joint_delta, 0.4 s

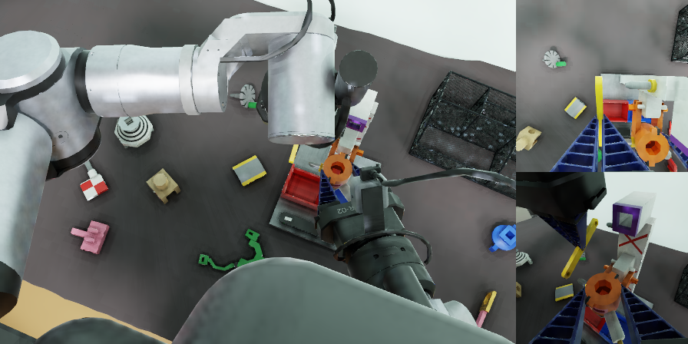R joints -2 -23 34 -123 -8 37 -82, 392 -1 165, 75 55 -37, 59 -81 -2, 44. L joints -72 39 -57 -97 57 91 17, 437 74 180, 31 1 -95, 5 -100 1, 7. Camera 114 21 892, 30 12 -95, 36 -93 0

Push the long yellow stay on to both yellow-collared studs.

R500500500500500500500489 L483477487509494503509493
